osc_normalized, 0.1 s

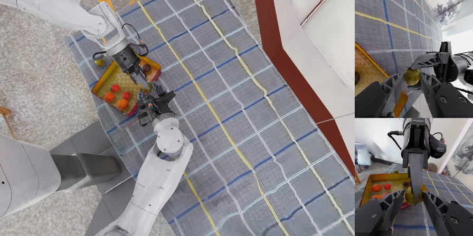R 402 93 127, 8 92 -37, 98 -1 20, 41. L 402 96 125, 12 -73 -67, -15 -68 72, 29. Camera 360 -189 878, 10 17 -98, 86 -51 0

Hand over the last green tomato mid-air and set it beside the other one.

[-0.003, -0.002, 0.002, 0.000, 0.000, 0.000, -0.36, 0.002, 0.004, -0.002, 0.000, 0.000, 0.000, 0.32]
